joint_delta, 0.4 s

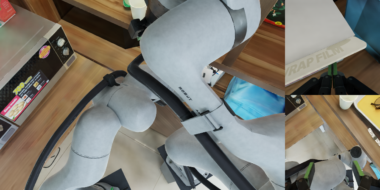R joints 2 -58 5 -124 0 91 10, 282 -175 603, 43 -3 -90, -4 -100 2, 74. L joints -46 52 -30 -96 -30 180 68, 263 -542 67, -5 -67 -74, -100 7 0, 0. Camera -64 38 1037, 38 -20 -90, -47 -88 0

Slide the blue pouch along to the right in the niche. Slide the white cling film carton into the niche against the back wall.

R500500500500500500500501 L541527454502513505536500
